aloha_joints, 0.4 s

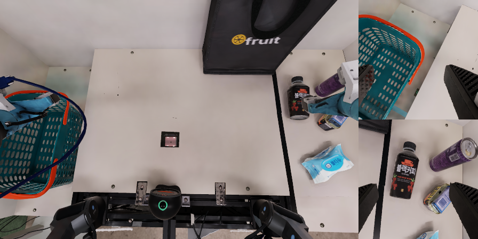R joints -24 76 -64 -1 47 -32, 333 -432 355, 54 -24 -81, 8 -94 34, 90. L joints 17 66 -57 8 48 -12, 295 411 354, 55 28 -79, 45 -89 0, 89. Camera 118 -10 844, 28 2 -96, 1 -100 -1
[0.294, 1.154, -0.988, 0.132, 0.830, -0.208, 0.94, -0.424, 1.322, -1.124, -0.013, 0.827, -0.564, 0.95]

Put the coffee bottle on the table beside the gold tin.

done
